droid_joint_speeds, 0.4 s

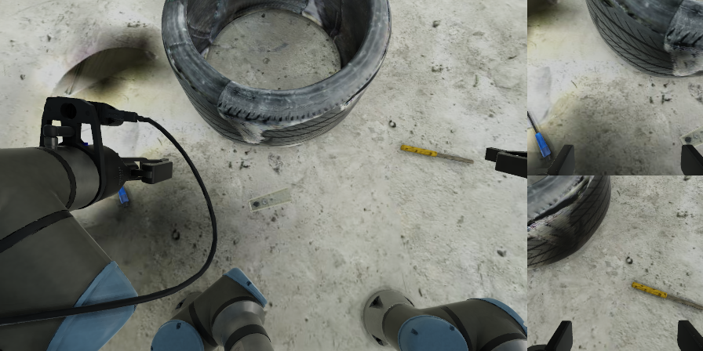R joints -81 -56 -114 -72 91 2, 378 -349 400, 49 8 -87, 12 -99 -2, 87. L joints -52 -56 -111 -88 75 43, 370 306 382, 38 -6 -92, -13 -99 1, 88. Camera 237 88 852, 22 0 -98, -1 -100 0

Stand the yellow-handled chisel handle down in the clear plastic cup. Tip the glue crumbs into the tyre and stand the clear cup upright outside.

[-0.88, -0.57, -0.11, 0.39, 0.78, -1.60, 0.55, -0.85, -0.33, -0.04, 0.00, 0.39, 0.01, 0.11]
